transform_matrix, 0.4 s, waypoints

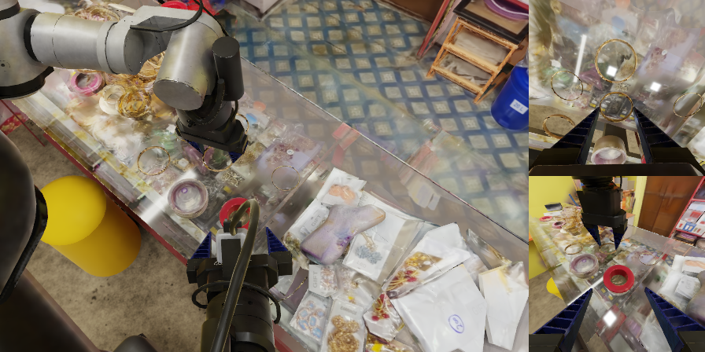R 293 -14 46, 63 63 -45, 71 -71 0, 97. L 396 137 18, 11 3 -99, 37 -93 1, 64. Camera 151 -191 697, 35 30 -89, 65 -76 0
right matrix: 0.322 0.709 0.628 0.293 0.319 -0.705 0.633 -0.014 0.891 -0.003 -0.453 0.046; gripper: 0.097
left matrix: 0.924 0.369 0.105 0.396 0.368 -0.929 0.029 0.137 0.109 0.012 -0.994 0.018; gripper: 0.064

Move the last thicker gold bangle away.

right matrix: 0.320 0.707 0.631 0.293 0.316 -0.707 0.632 -0.014 0.893 -0.003 -0.450 0.048; gripper: 0.096
left matrix: 0.924 0.369 0.101 0.395 0.367 -0.929 0.032 0.137 0.106 0.008 -0.994 0.014; gripper: 0.053
